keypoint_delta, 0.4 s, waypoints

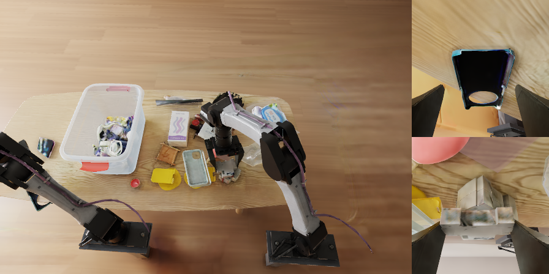R 76 816 390, 6 97 -22, 98 -2 19, 77. L -671 816 357, 2 100 -1, 75 -1 67, 87. Camera 865, 0 84 54, 100 0 0

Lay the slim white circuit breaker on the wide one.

R500500500491500498510500502 L500500500500500500500500500
